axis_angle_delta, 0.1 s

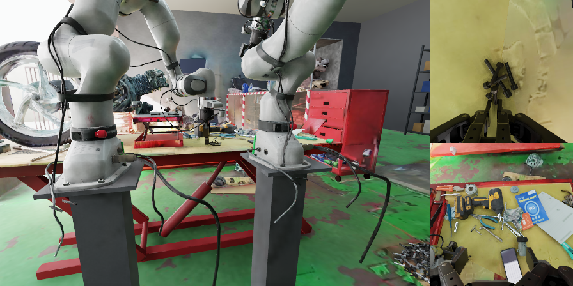R 349 -352 384, 46 1 -89, -1 -100 -2, 90. L 325 -108 9, 0 0 -100, -96 27 0, 12. Camera -685 87 233, 95 -22 -22, -23 -97 0

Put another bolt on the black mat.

left position: -0.1 0.1 0.0; rotation: 0.54 -0.41 0.74 0.6; gripper: 0.0
